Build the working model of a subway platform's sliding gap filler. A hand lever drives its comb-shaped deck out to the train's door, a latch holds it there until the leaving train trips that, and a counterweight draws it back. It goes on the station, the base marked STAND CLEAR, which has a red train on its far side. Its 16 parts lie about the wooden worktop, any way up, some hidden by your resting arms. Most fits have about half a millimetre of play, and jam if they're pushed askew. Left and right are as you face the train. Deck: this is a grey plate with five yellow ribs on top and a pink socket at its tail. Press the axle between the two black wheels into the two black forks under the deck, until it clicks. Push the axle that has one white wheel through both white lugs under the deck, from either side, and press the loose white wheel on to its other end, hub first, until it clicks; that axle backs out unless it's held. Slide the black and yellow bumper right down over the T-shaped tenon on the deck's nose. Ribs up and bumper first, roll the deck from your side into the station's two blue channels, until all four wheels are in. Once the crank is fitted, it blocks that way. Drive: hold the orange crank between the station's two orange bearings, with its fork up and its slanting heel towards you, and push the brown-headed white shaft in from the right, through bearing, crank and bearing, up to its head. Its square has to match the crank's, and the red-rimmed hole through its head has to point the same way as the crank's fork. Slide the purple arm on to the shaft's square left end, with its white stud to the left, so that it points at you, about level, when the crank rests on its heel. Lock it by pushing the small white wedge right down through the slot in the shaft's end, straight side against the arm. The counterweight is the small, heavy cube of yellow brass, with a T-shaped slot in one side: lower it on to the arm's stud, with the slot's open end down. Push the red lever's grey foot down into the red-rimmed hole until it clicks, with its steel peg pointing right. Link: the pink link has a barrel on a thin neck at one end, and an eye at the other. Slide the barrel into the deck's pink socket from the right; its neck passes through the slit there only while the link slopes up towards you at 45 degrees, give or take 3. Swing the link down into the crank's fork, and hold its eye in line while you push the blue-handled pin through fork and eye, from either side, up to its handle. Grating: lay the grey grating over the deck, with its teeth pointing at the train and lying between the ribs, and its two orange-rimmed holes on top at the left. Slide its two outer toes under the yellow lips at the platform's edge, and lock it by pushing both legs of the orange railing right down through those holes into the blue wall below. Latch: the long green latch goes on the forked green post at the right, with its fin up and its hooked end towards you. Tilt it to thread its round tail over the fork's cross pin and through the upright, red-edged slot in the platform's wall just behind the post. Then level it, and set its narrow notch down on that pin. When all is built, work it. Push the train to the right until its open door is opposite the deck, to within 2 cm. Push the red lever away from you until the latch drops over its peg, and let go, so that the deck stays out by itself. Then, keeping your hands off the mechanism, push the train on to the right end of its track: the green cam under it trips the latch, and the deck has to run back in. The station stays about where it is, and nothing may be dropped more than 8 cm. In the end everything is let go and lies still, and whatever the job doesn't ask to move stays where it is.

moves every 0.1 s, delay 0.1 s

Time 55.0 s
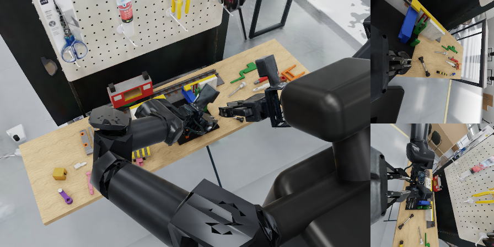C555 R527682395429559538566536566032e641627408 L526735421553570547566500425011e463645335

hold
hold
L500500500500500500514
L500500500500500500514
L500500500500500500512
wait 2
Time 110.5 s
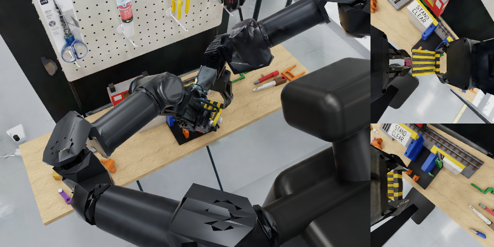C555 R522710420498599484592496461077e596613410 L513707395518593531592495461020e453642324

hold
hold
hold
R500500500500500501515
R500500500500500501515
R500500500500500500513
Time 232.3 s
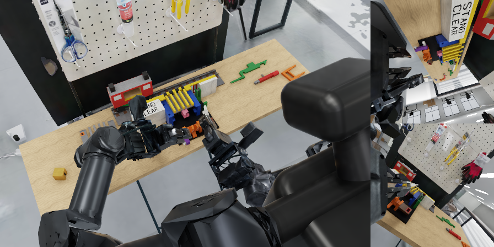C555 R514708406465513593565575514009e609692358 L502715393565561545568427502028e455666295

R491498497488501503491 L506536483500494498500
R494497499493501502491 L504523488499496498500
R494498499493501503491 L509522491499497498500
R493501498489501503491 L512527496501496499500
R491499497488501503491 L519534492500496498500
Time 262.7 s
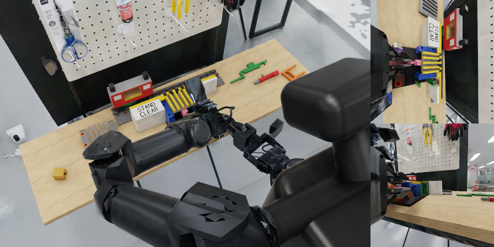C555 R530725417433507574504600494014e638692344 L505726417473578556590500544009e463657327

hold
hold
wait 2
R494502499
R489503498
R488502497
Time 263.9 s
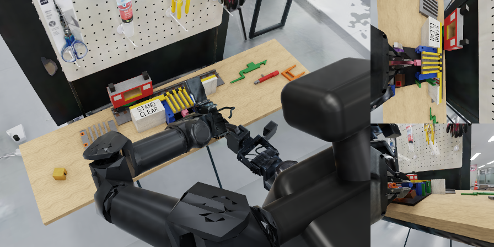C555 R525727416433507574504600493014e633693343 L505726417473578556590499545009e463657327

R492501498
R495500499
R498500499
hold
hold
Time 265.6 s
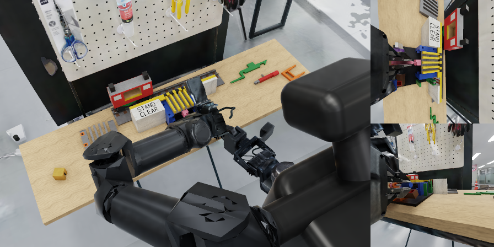C555 R522727416433507574503600493014e630694343 L506726417473578556590499544009e463657327

R497499498
R497500498
hold
hold
hold
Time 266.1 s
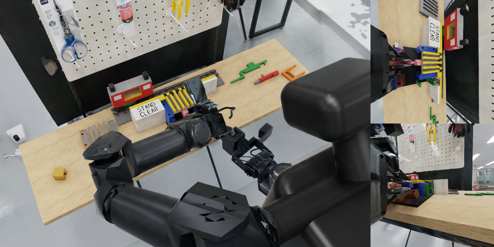C555 R521727415434506575503600494014e629694343 L506726417473578556590499544009e463657327

hold
R499500500
hold
R497500499
R496501499
R495501498
R496500497e498500507
R495500496e498500508
R494500497
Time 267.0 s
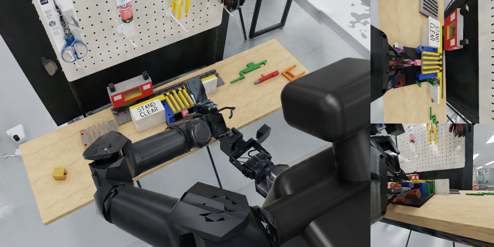C555 R519727414434506575503600494014e627694343 L505726417473578556590499545009e463657327

R493500497
R492500495
R491500494
R500500500500500500490
R500500500
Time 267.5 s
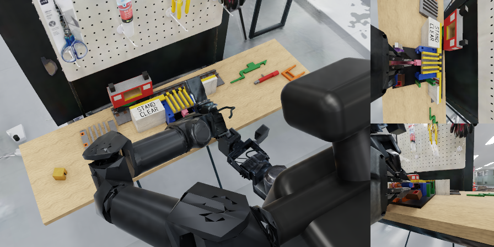C555 R518727414435506576504600495014e626694344 L505726417473578556589499545009e463657327

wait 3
R500500499
R501500498
R500500498500499501490
R500500497
R498500497
R495500496e500499507
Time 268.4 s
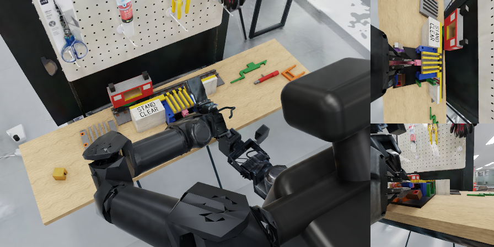C555 R518727414435505575503600495014e626694345 L505726417473578556590499545009e463657327

R494500495e498499508
R492499494
R491500493
R491500493
R491500493
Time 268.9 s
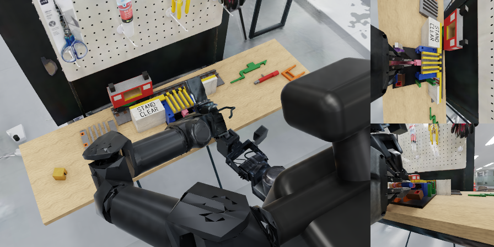C555 R517727414435505576503600496014e625694346 L505726417473578556589499545009e463657327

R492500493
R492500494
R491500493e497499506
R493500494e499499506
R496499496
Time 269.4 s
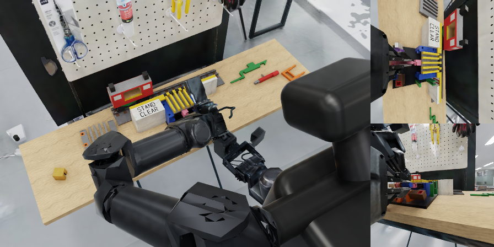C555 R514727412435505576503600495014e623694347 L505726417473578556589499545009e463657327

R497500496
R497500496
R497500497
R498500497
R498500497
R498500497
R498500497
R498500497
R498500497
R498500497 L500501500499500500514
R498500497 L500501500499500500507
R499500498
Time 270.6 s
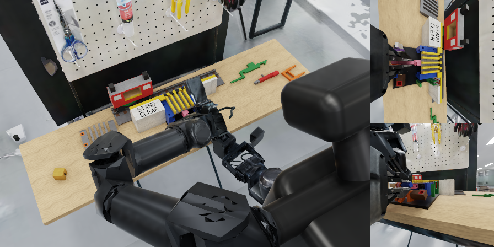C555 R514727412434505575503600496014e623694348 L506727417473579555590500544014e463657327

L499498502
L499498502
L499498501
L498498501
L498498501
L498498501
L498498501
L498498501
L499498501
L499498502
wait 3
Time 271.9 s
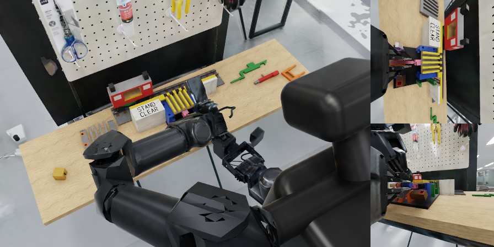C555 R514727412434505575503600496014e623694348 L506726417473579555590500544016e463657328

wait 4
R499500498499499500514
R499500498499499500508
R499500498500499500505
R499501498
R499501498
R499501498
R502501495 L502496497
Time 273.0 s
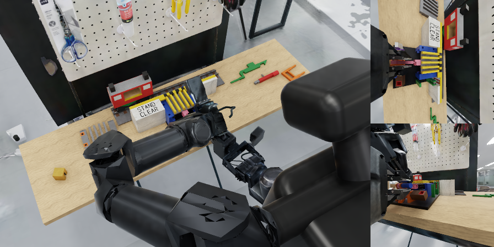C555 R514726412434505575503600496022e623694348 L506726417473579555590500545016e463657327

R505501492 L503492494
R512501489 L501487489499502500500
R517501488 L498483486499503501500
R515502489 L486487486497508503500
R512502492 L477494486494512504500
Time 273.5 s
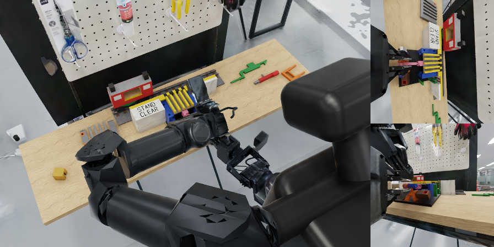C555 R516726406433505574502600495022e627694345 L506721412475580555592502540016e460654325

R508501498 L466499487493513505500
R505501501 L464501488493515505500
R504501503 L475501492496509504500
R503501503 L474500493496508505500
R502501503e501499507 L472504488493514505500
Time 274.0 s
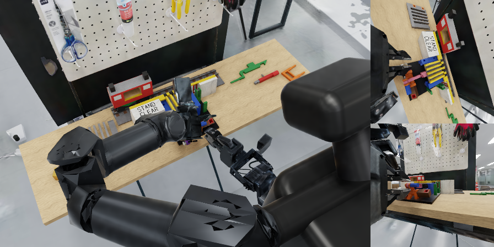C555 R518726404433505574503600495022e629694344 L493721407481584551598511517016e451644320

R502500503e501499508 L474501493495508504500
R501499503 L474500493495508504500
R501499503 L471504489493514504500
R502500502 L474501493496508504500
R502500502 L475501493496508504500
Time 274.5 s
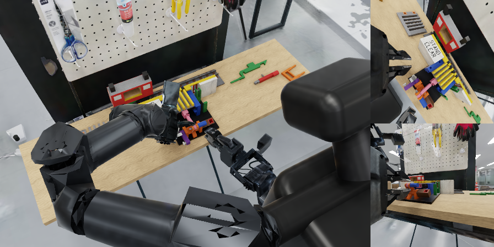C555 R519726404433505574503600495022e629694346 L481722402486588546598518494016e448637317

R502501502 L471504488493514505500
R502501502 L474501492495508505500
R502501502 L476500493495508504500e497496495
R502501502 L471504488493514504500e496495493
R502501502 L478502492496508503500
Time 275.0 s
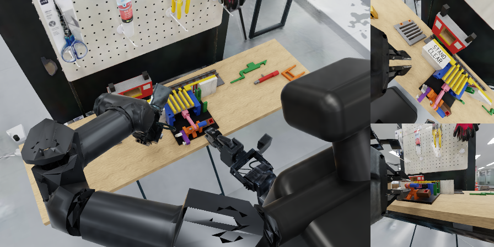C555 R519726404433505574503600495022e629694346 L469724398489591539593523472016e446632315

R501501502 L478502491495508504500
L472504488493514504500
Re500499506 L477502492496509504500
Re500499507 L476502491495508504500
R499498501 L471504487493514504500
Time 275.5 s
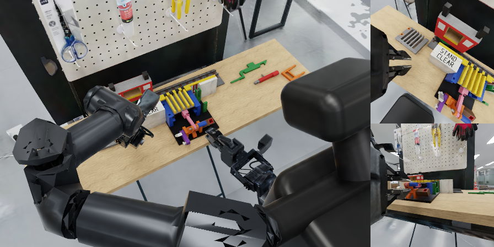C555 R519727405434506575503600495021e629694347 L457725394490594533584526453016e445628313

R500498501 L477502491496509504500
L477503490495508504500
L472504489493514504500
L478502491495509504500
L477503489495508504500
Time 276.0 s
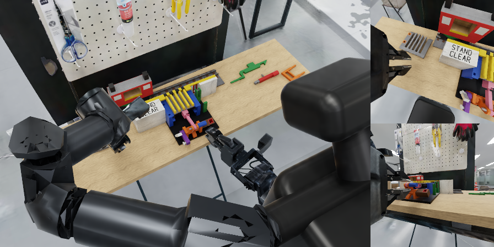C555 R519727405434506575503600495021e629694348 L444726389490596525570525433016e444624311

L471504488493514504500
L477503490495509503500
L476503489495508504500e498501494
L471503488493514505500e498501494
L479505488495508503500
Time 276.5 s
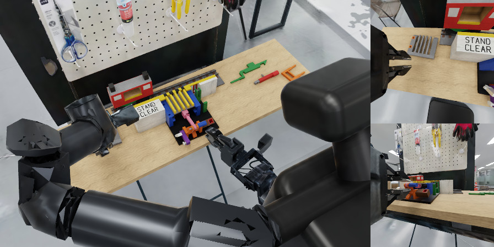C555 R519726405434506575503600495021e629694348 L432727385487598518553522418016e443622310

L478505488495508503500
L471504489493514504500
L476503490495509503500
Re499499506 L477503490495509504500
Re499499506 L471504488493514505500
